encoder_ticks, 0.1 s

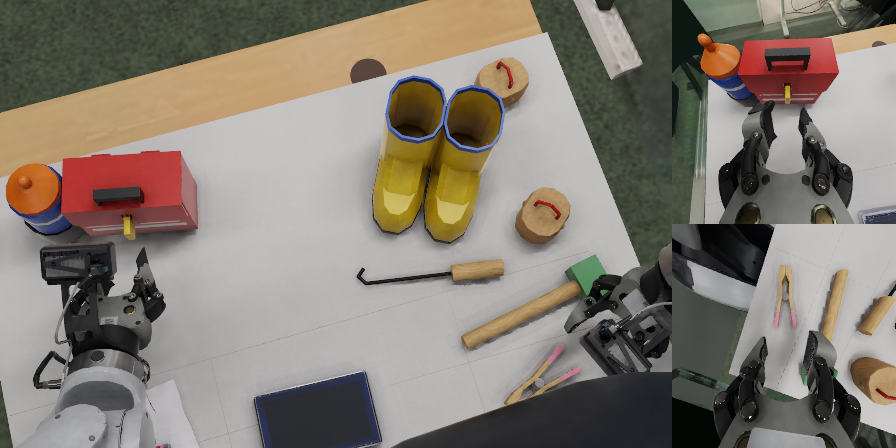R joints -20 -15 -15 -97 -94 -49 -24, 238 -283 56, -21 53 -82, 93 37 0, 52. L joints 53 -37 -15 -102 23 37 4, 467 209 106, 85 -17 -50, -20 -98 -1, 31. Camera 193 38 1048, 26 -7 -96, -28 -96 0
1825,1878,1873,949,984,1489,1777,52,2653,1623,1874,884,2307,2475,2094,31

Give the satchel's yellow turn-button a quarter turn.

1825,1878,1873,949,984,1489,1777,52,2647,1607,1873,905,2306,2468,2090,31
